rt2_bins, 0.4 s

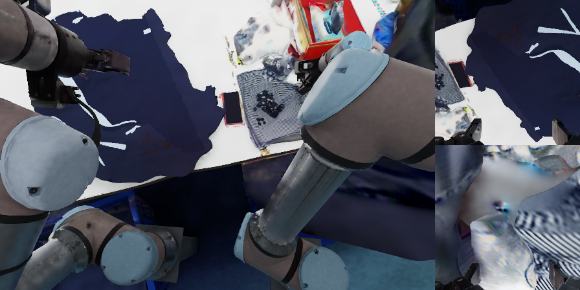R 676 -280 46, 31 17 -93, -86 47 -20, 87. L 377 277 439, 49 -3 -87, 2 100 -2, 88. Camera 64 1 819, 37 6 -93, 8 -100 -3

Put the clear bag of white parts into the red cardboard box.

0 128 128 128 127 130 126 116 128 128 128 128 128 128 0
